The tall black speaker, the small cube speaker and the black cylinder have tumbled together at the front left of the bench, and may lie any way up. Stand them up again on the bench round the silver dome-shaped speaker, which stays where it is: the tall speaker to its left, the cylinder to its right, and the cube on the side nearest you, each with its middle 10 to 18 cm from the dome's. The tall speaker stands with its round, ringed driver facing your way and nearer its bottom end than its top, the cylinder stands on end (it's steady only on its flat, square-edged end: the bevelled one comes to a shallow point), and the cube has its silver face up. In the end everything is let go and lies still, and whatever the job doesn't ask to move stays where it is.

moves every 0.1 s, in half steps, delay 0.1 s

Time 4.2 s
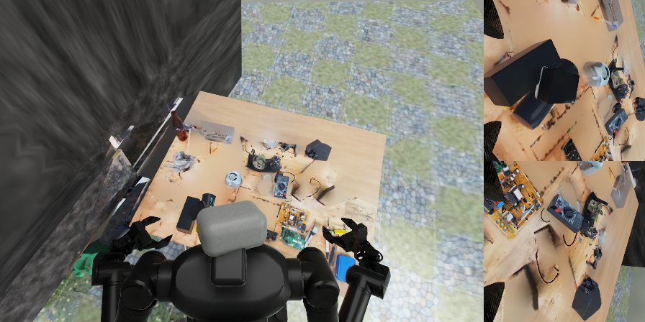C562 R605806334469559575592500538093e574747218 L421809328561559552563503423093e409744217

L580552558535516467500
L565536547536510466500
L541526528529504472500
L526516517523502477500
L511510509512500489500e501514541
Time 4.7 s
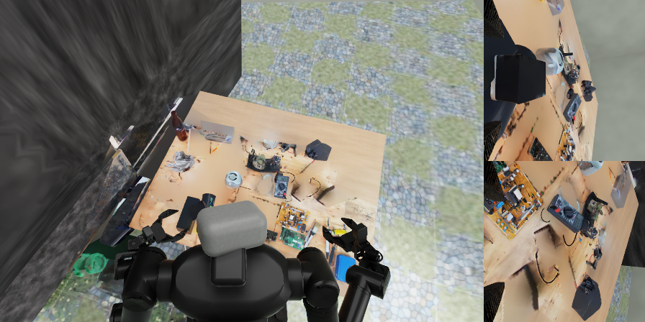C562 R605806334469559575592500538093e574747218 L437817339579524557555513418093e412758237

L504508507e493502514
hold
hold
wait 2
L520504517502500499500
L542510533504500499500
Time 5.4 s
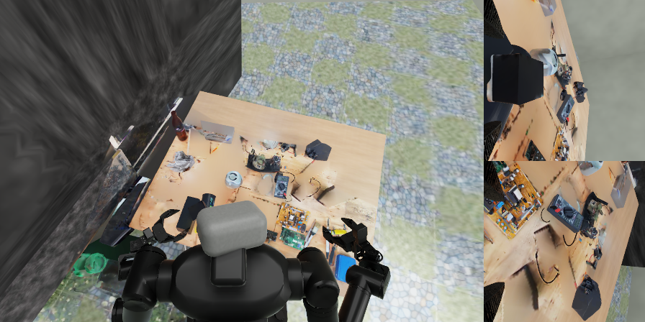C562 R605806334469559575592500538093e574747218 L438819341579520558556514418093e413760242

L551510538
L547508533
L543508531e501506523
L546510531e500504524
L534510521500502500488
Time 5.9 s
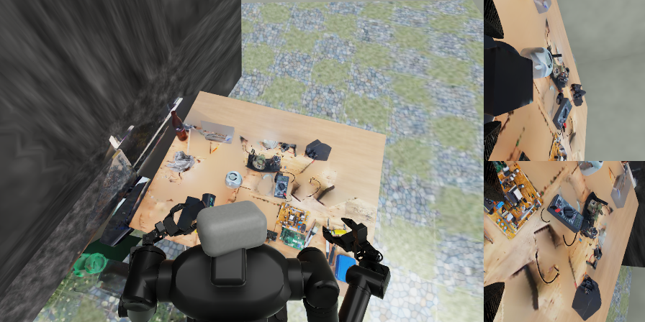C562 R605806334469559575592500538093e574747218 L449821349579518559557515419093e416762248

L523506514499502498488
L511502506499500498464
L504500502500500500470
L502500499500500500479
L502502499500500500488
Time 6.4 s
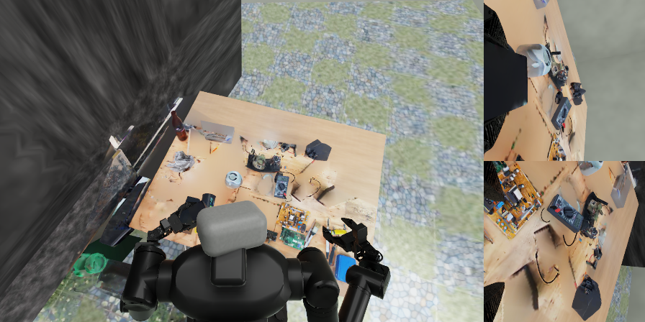C562 R605806334469559575592500538093e574747218 L453822352579518558556515419068e417763251

L502502499500500500488
L502502499500500500488
L502488499
L500474500
L498446501e469480458
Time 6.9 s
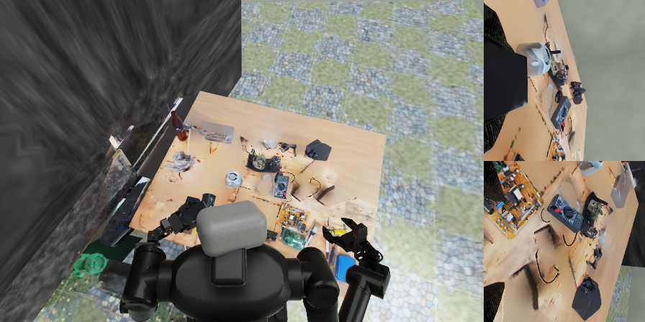C562 R605806334469559575592500538093e574747218 L454821352580518558556514418068e416763249

L496426501e461474449
L503452495
L503482497
hold
L498496501
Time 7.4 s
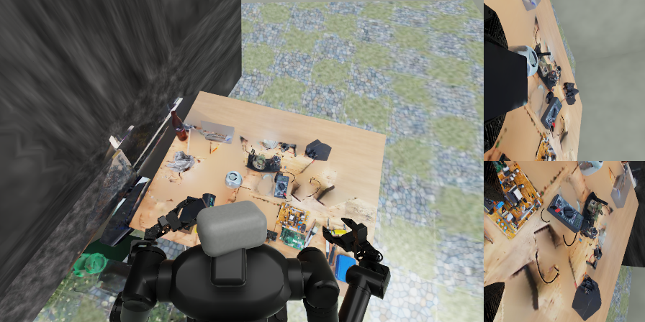C562 R605806334469559575592500538093e574747218 L454811352580518558556515418068e412759242

L497498503
L497498503
hold
L498496501
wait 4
L486488505496504511490
L470474511494508524490
L450466522493512538490
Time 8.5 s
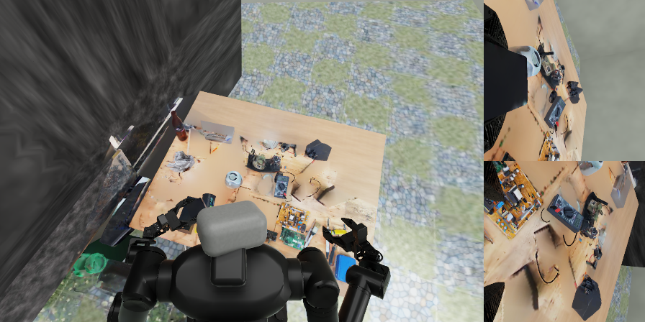C562 R605806334469559575592500538093e574747218 L451810352579524556554516417068e409758242

L440472526490514546490
L435482532491514550490
L437496534489514552490
L440508534487512552490
L442518537487510552490
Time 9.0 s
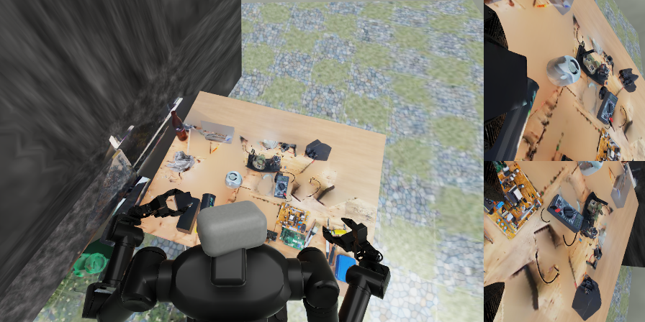C562 R605806334469559575592500538093e574747218 L435808359566562543535526410068e392749247

L448530535487508552490
L452538534487506552490
L460544530485506550490
L463548530485506550490
L467554526482504550490
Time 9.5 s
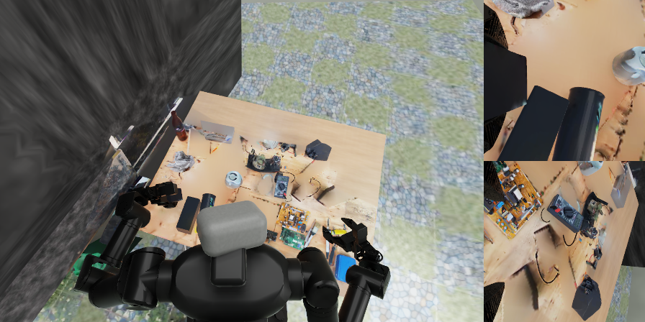C562 R605806334469559575592500538093e574747218 L420817368530591530517526405068e386746265

L473558524481504548490
L483560523481504548490
L483562520480502550490
L493558517481502546490
L493554514481500543490
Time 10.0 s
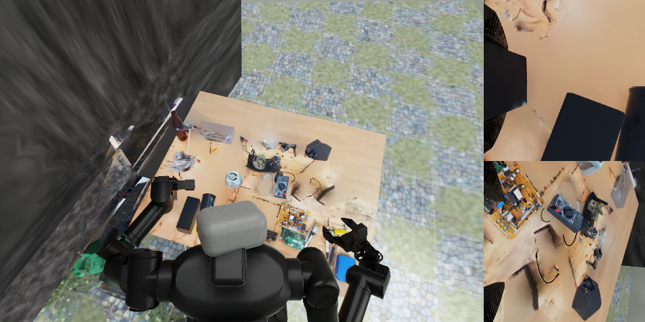C562 R605806334469559575592500538093e574747218 L411832374486598513506514401068e396749286

L497544508485500534490
L501532507488500529490
L500516503493500517490
L504504502
hold
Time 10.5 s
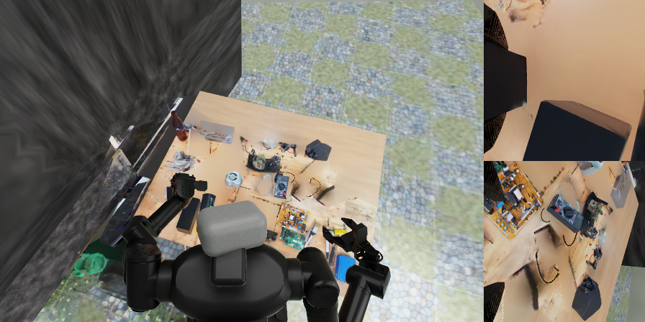C562 R605806334469559575592500538093e574747218 L411840375463593504503505400068e411751299

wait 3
L498504501
L500508500
L502510499
L503510500
L502512499
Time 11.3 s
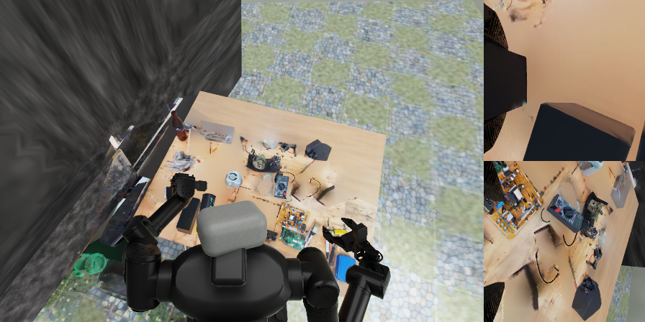C562 R605806334469559575592500538093e574747218 L410841375462592504503505400068e411752299

L504510499
L504510499
L503512500
L502510499
L500500500
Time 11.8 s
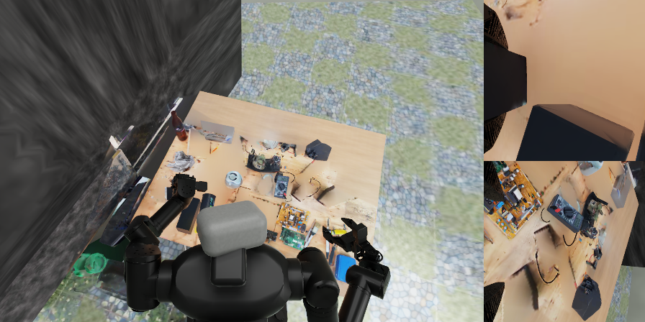C562 R605806334469559575592500538093e574747218 L410843376462592504503505400068e413752299

L500500500
hold
hold
hold
L502502499500500500525
L500502500500500500525
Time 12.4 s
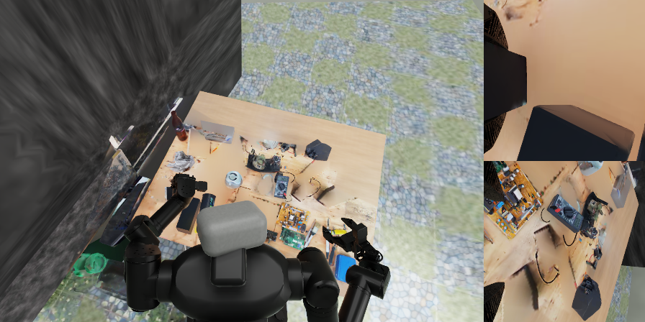C562 R605806334469559575592500538093e574747218 L410843376462592504503505400069e413752300

L500500500500500500521
L502500499500500500509
hold
hold
hold
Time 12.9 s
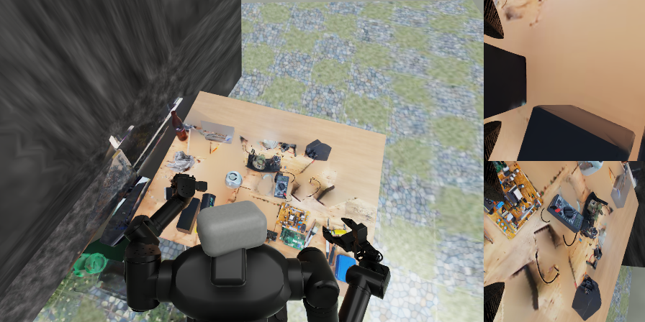C562 R605806334469559575592500538093e574747218 L410843376462592504503505400093e412752299

hold
L509482498
L517462498
L523442502
L527428500
L522430494500506482500
L514438483500512463500
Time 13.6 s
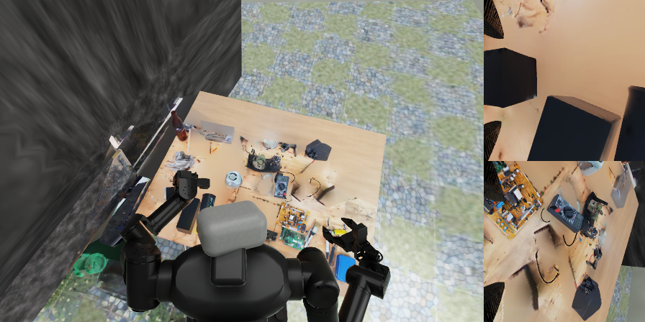C562 R605806334469559575592500538093e574747218 L416831374465594503503504400092e408750298

L487446482499512456500
L481458487499512453500
L460468500499504453500
L449480505499500453500e442458473
L434494513501492459500e460466485
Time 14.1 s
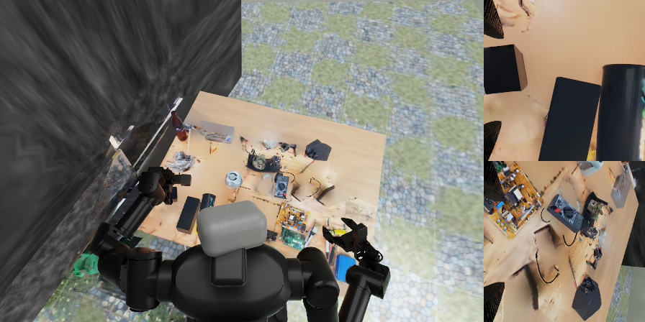C562 R605806334469559575592500538093e574747218 L415821371509600501494502400092e389743288

L428506518503486463500
L439516516502486477500
L445520513503488492500
L477510510503494497500
L493502504
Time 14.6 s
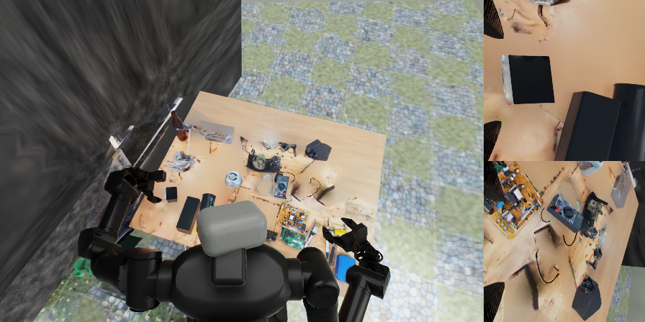C562 R605806334469559575592500538093e574747218 L402824374530595505503505400092e385738287

hold
hold
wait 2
L503528500
L503558500500498500500
L512568495
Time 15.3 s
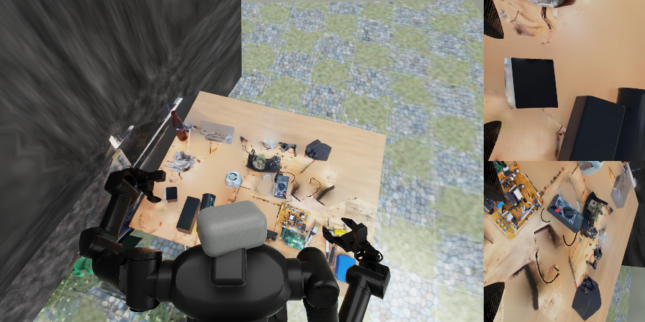C562 R605806334469559575592500538093e574747218 L401827375530595507504506400092e386739288

L516558497
L518554503
L518554503
L514540501499500498490
L510524499499500498490
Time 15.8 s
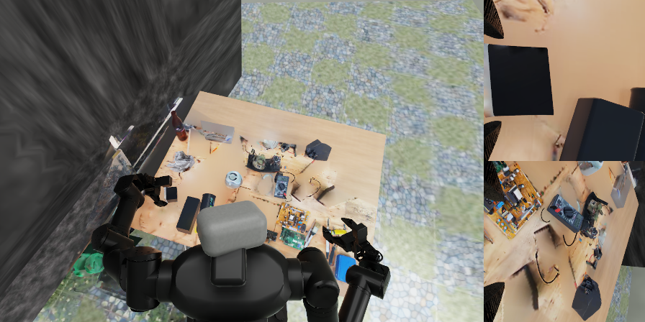C562 R605806334469559575592500538093e574747218 L405842375531595506504505400092e393743293

L501510502500500500466
L503504500500500500471
L500500500500500500479
L501500502500500500488
L501500502500500500488
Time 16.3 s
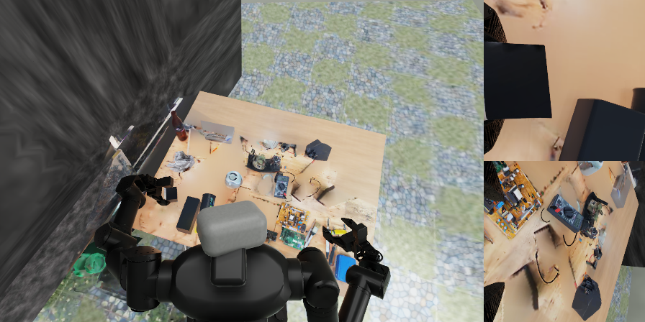C562 R605806334469559575592500538093e574747218 L406844375531595506505505400070e394744294

L502500499502500499488
L500486500
L499474498
L498448504
L498428501
L498450504
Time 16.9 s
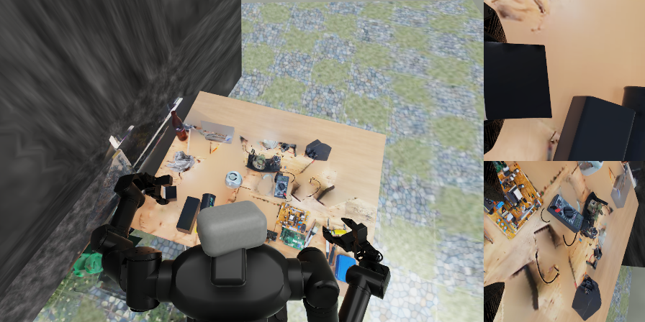C562 R605806334469559575592500538093e574747218 L406837375531595505505504400070e392743292

L498484504
hold
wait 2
L504482502504508510490
L508466503510518521490
L531450505518530527490
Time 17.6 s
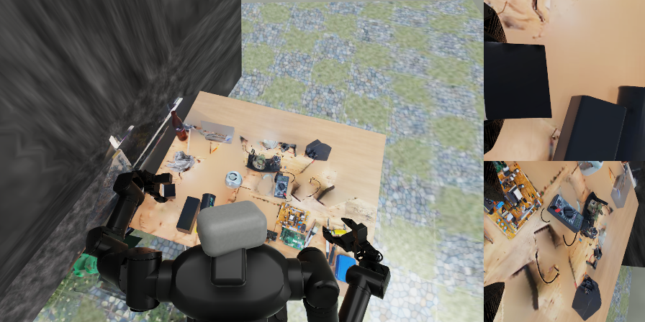C562 R605806334469559575592500538093e574747218 L406830376526596507501507400070e388742289

L545448500520536533490
L574450497520540533490
L588456495520542533490
L607464492520542533490
L616470489520542533490
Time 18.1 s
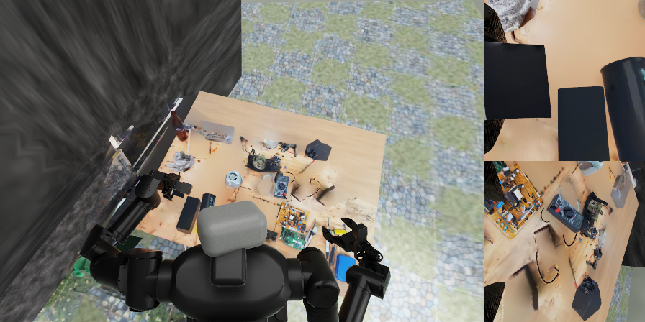C562 R605806334469559575592500538093e574747218 L420818376500598521464520409070e386741285

L631478489522544528490
L635486488522544528490
L637498487522544528490e562544513
L638504485521544527490e569546512
L635516481520542525490
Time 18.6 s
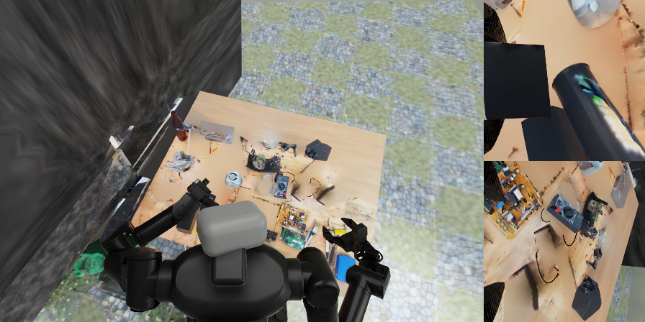C562 R605806334469559575592500538093e574747218 L451814375484588545427521435070e397749288

L627522485524544527490
L619532484524544527490
L610542483524542527490
L594552487526542527490
L583560486526542527490
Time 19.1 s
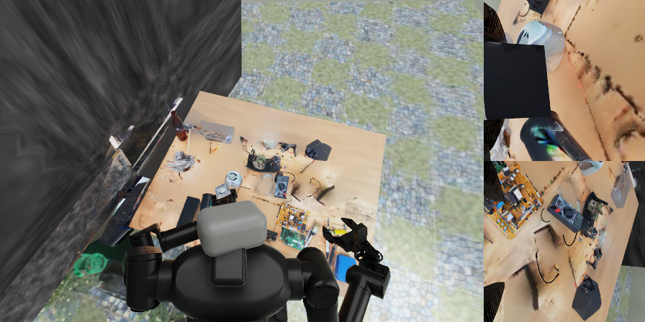C562 R605806334469559575592500538093e574747218 L481820373486569571405510471070e414757290

L560568487525540526490
L546570489524538524490
L520560493519524518490
L509550492511516512490e528514481
L503526497505508506490
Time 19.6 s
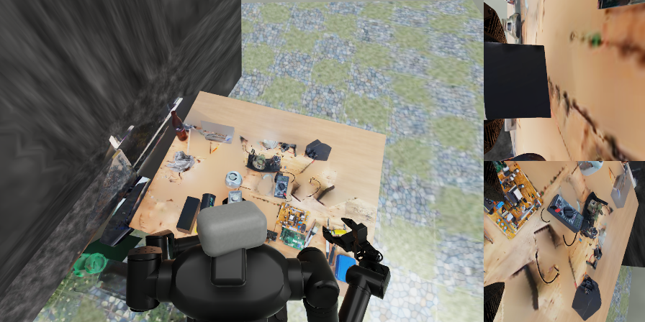C562 R605806334469559575592500538093e574747218 L494835371499551586400494503070e424761289

L496510498
hold
L500496503
L501496502
L501496502
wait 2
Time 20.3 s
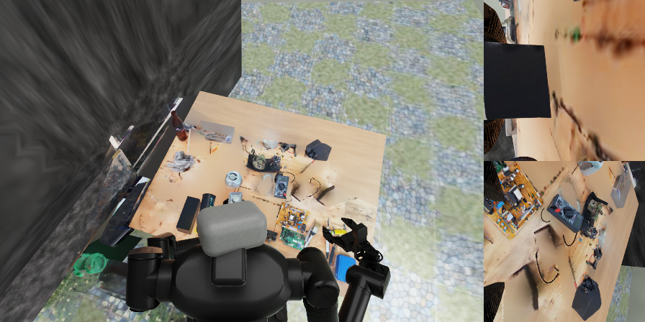C562 R605806334469559575592500538093e574747218 L494837370500550587400492505070e425762287

hold
L498504501
L498510501
L500510500
L502510499
L502512499
L502512499
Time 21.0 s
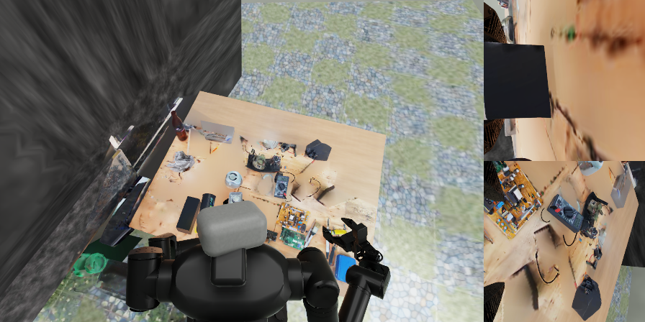C562 R605806334469559575592500538093e574747218 L494839371500550587400492504070e426762287

L500510497
L500512500
L499514498
L500500500500500500490
L500500500
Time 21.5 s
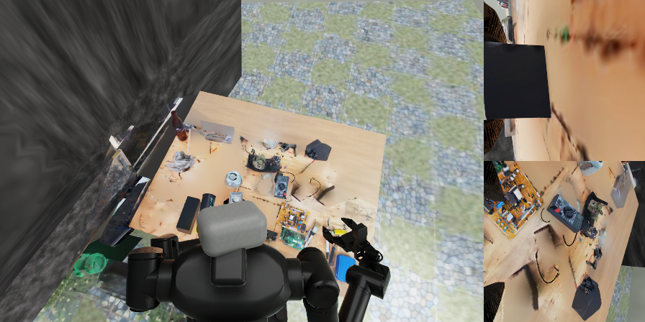C562 R605806334469559575592500538093e574747218 L495840371500549587400493504070e428762286

hold
hold
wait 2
L500502500500500500523
L500502500500500500523
L500500500500500500519
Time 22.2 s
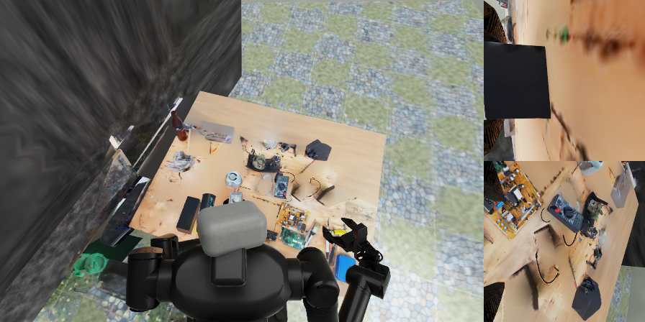C562 R605806334469559575592500538093e574747218 L495840371500549587400493504078e428762286

L500500500500500500509
hold
hold
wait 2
L500488479
L500478457
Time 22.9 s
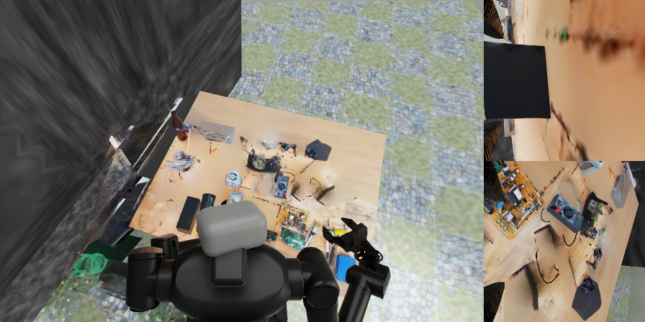C562 R605806334469559575592500538093e574747218 L494839371500549587400493504092e427762286

L496470432
L489462417
L482472434480520496500
L475484456462536493500
L454470484462536496500
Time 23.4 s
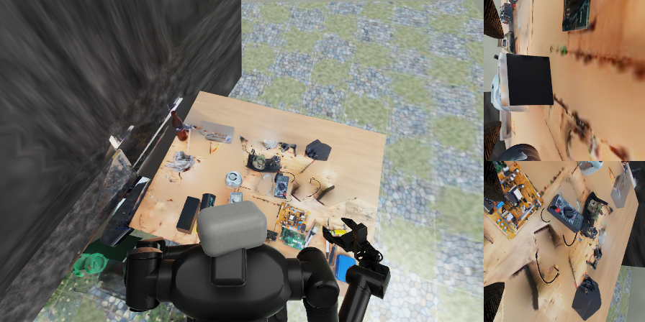C562 R605806334469559575592500538093e574747218 L493833355509558581401496514092e412758284

L456464486463536497500
L448460489465536499500
L441460493464536502500
L432456498464534507500
L426456501464534510500
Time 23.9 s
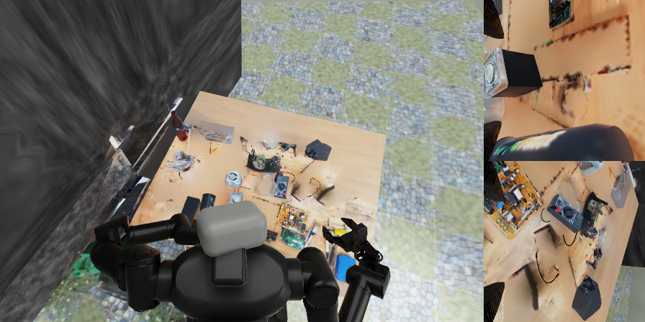C562 R605806334469559575592500538093e574747218 L481827347532583545412509546092e387737294

L417452509463530516500
L407454512462526520500e501446550
L404454520463520524500e522460558
L401458523463514530500
L406468523462504533500
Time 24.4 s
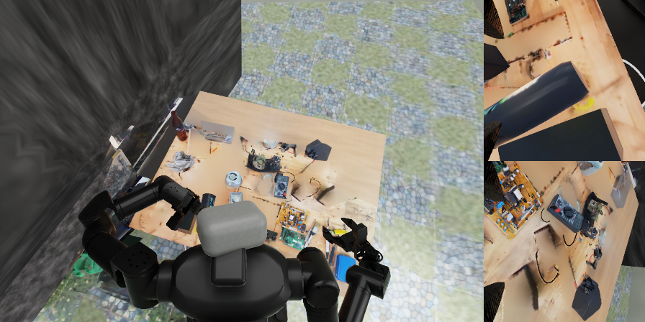C562 R605806334469559575592500538093e574747218 L458817344522597500424517562092e386721307

L409480524463492537500
L421502519468480539500
L434516518472470538500
L450528512476464534500e577484552
L461534513481462530500e579494542
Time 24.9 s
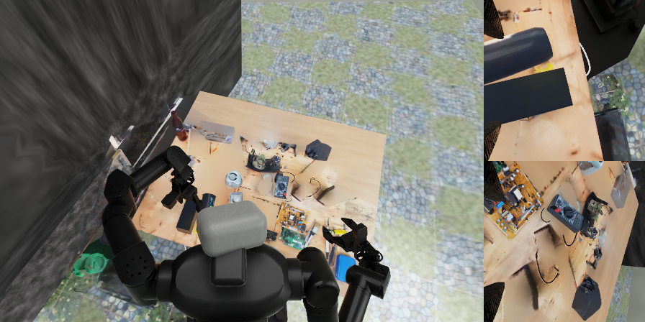C562 R605806334469559575592500538093e574747218 L440815348496595470411510545092e403716324

L468536512488472523500
L480538507493480517500
L492524499494488508500
L496508495
L496502498
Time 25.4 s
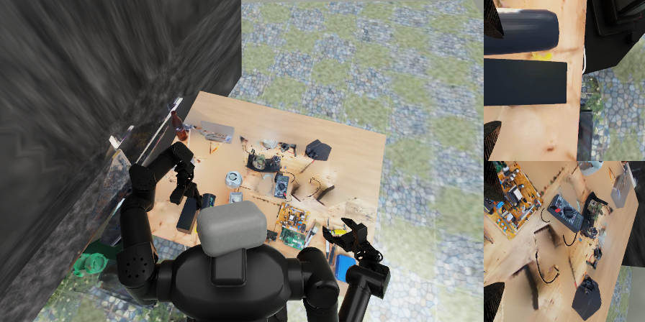C562 R605806334469559575592500538093e574747218 L435822350490591461403500525092e418718330

L496502498
hold
hold
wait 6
L498520491500500500492
L494540484500502500492
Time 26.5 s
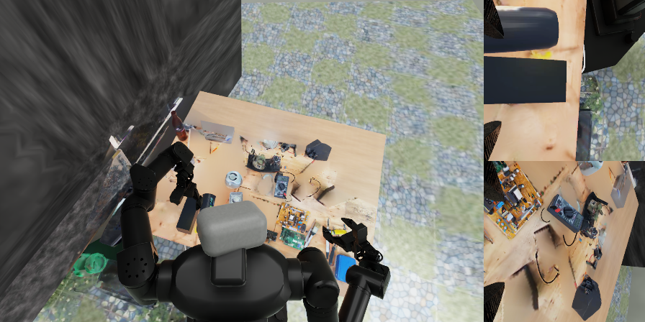C562 R605806334469559575592500538093e574747218 L434823350489591460403500525092e418719330

L496550477500500500491
L502550477502500499494
L497546479502500499495
L496542480
L498534486500498500492e510508499
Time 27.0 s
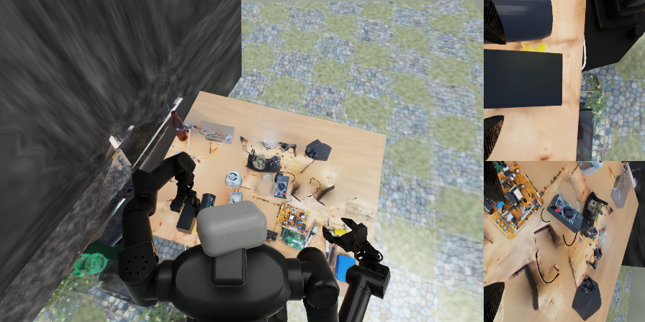C562 R605806334469559575592500538093e574747218 L433835344489591461403499526081e418724327

L499528487500500500493e513504502
L492520494500502503492
L495514497500500500495
L500508497500500500482
L499502498500500500483
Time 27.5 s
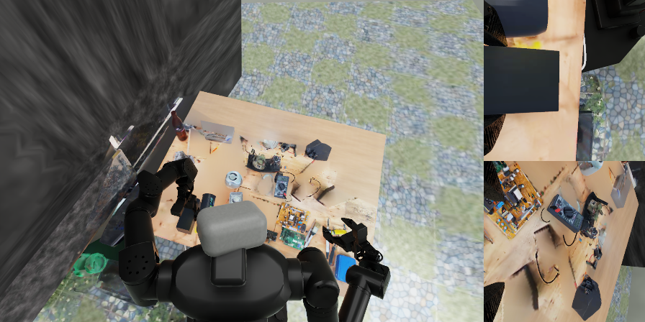C562 R605806334469559575592500538093e574747218 L432841342489591461403500526072e420726327

L500502500500500500485
L500502500500500500485
L500502500500500500485
L500488500
L500474500
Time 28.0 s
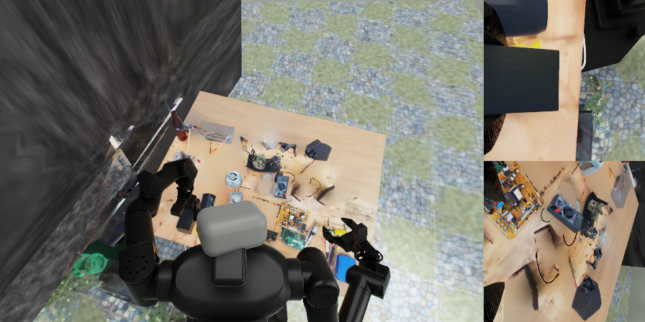C562 R605806334469559575592500538093e574747218 L432841342489591460403500526071e419725327

L501446504
L502426509
L501452510
L499484508
L503496503
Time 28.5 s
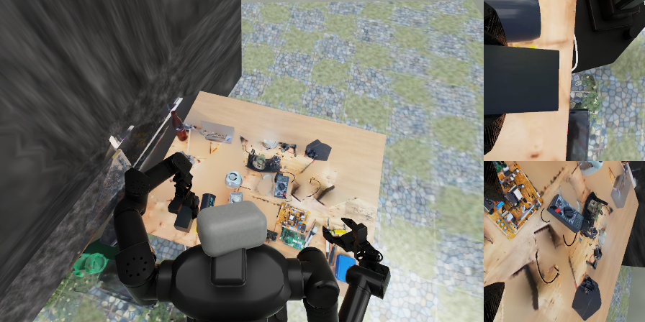C562 R605806334469559575592500538093e574747218 L432830342489591460403500526071e411720326

L504496502
L503498503
L501498504
L501498504
L503498503
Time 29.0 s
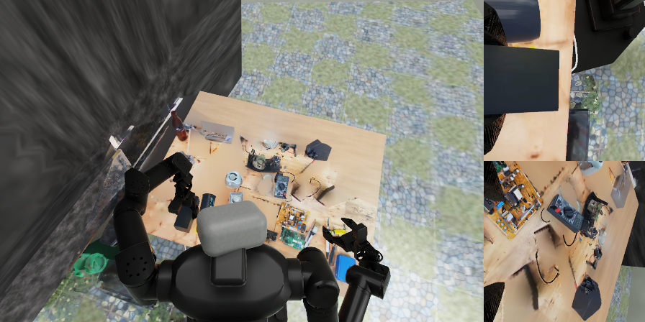C562 R605806334469559575592500538093e574747218 L432830342489591460403500526071e410720326

L501498502
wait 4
L499490514512496492490
L498480528522494486490
L492472558537492481490
L502470578546492476490
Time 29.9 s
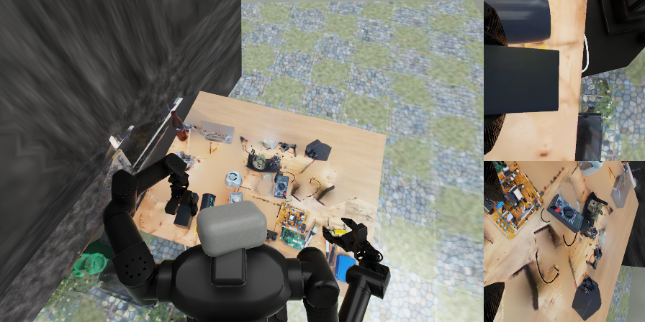C562 R605806334469559575592500538093e574747218 L432828347496596471403503523071e401717322

L505470591551494477490
L506476595554494480490
L507486587552498481490
L507494581552500484490
L508500573553500485490e466524440
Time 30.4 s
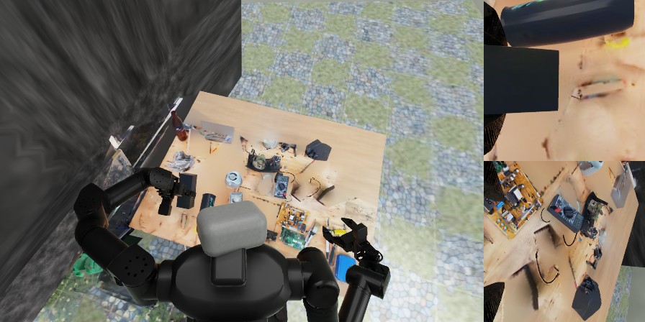C562 R605806334469559575592500538093e574747218 L432823372515597520403510523071e382713307

L508506567553502485490e474532443
L508514554552504487490
L507516544552506487490
L507524529550508488490
L500534518550508488490
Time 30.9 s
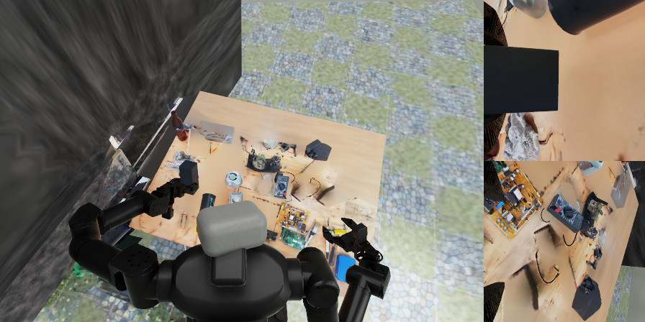C562 R605806334469559575592500538093e574747218 L435823390528572564406508533071e378721296

L505538506548508488490
L503542497545508490490
L502538490534508494490
L501530489529506496490
L500512497516504497490
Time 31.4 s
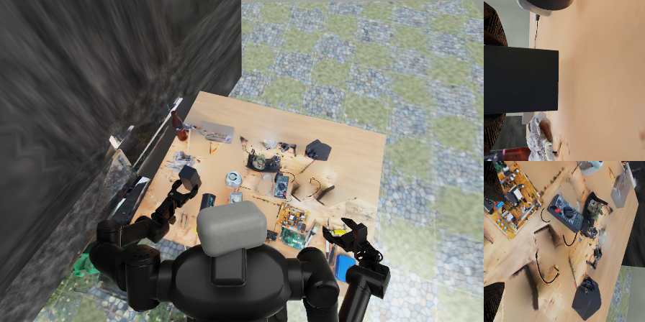C562 R605806334469559575592500538093e574747218 L436830393539538584409501542071e387739291

L502506499
L498494504
L500494503
L500494503
L500494503
L501494502
L501496502
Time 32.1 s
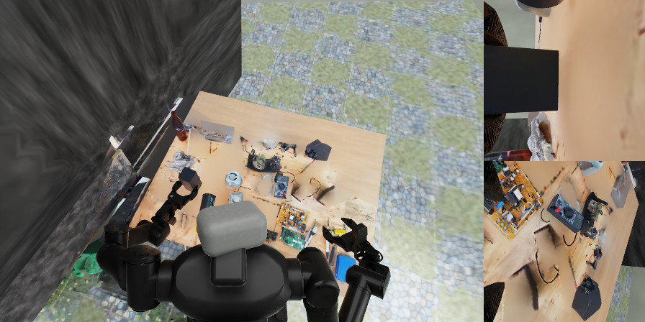C562 R605806334469559575592500538093e574747218 L436831392540535585410500543071e392744290

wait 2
L500504500
L500508500
L502510499
L503512497
L502512499
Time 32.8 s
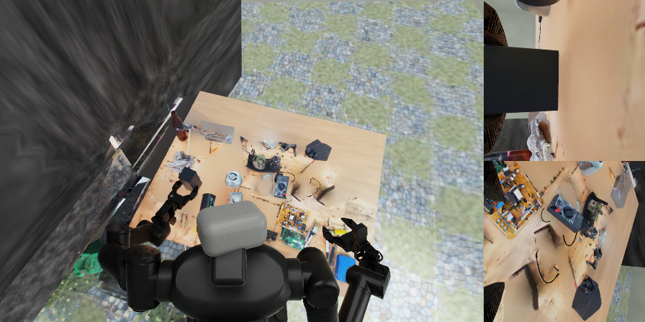C562 R605806334469559575592500538093e574747218 L436832393540534585410500543071e393745291

L500512497
L500512497
L502514499
L502512499
L500500500
